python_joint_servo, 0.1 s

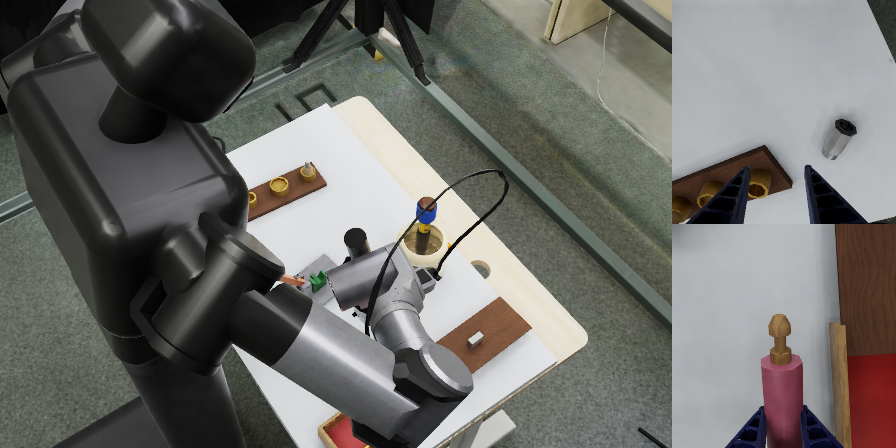R joints -43 -55 72 -114 -35 66 -13, 297 -181 101, 27 4 -96, 2 -100 -4, 21. L joints -35 59 -87 -139 14 85 115, 159 194 125, 18 2 -98, -82 55 -14, 36. Camera -134 -641 1369, 32 47 -83, 83 -56 0
right.servo_j([-0.757, -0.956, 1.257, -1.985, -0.614, 1.159, -0.233])
right.gripper.move(0.021)
left.servo_j([-0.607, 1.026, -1.512, -2.427, 0.250, 1.483, 2.010])
left.gripper.move(0.036)

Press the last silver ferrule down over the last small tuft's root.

right.servo_j([-0.844, -1.012, 1.363, -1.996, -0.635, 1.102, -0.559])
right.gripper.move(0.000)
left.servo_j([-0.560, 0.951, -1.707, -2.267, -0.021, 1.550, 2.113])
